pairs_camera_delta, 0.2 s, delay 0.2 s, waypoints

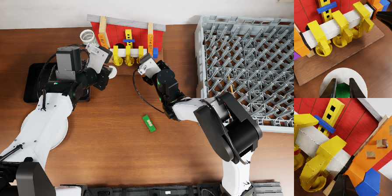R 12 -155 784, -33 -80 50, 79 -52 -32, 3. L -139 -102 708, 42 -35 84, 85 48 -23, 15. Camera 792, 0 -36 -93

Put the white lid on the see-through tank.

R: position x=+1 y=+0 z=+0 grip=-1 | L: position x=-40 y=-61 z=-73 rotation rx=+1.3 ry=-6.0 rz=-17.9 grip=-15
